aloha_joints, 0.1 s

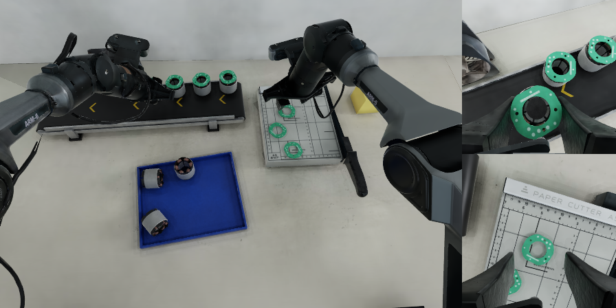R joints 16 136 -119 2 65 -1, 508 -150 45, 19 6 -98, 29 -96 0, 53. L joints -12 122 -90 -11 27 17, 531 180 72, 54 -19 -82, -34 -94 0, 43. Camera 89 9 589, 46 -2 -89, -4 -100 0
[-0.206, 2.136, -1.564, -0.193, 0.480, 0.304, 0.43, 0.282, 2.377, -2.079, 0.035, 1.133, -0.021, 0.53]

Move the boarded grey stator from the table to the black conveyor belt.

[-0.159, 2.240, -1.709, -0.216, 0.540, 0.329, 0.37, 0.282, 2.377, -2.079, 0.035, 1.133, -0.021, 0.53]
